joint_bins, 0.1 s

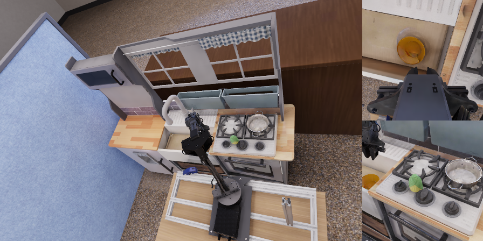R joints 31 14 18 8 51 16, 275 194 57, 3 14 -99, 19 -97 -13, 15. Camera -202 -259 966, 45 49 -75, 27 -87 -41

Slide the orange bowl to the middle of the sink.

133 141 128 130 114 130 65
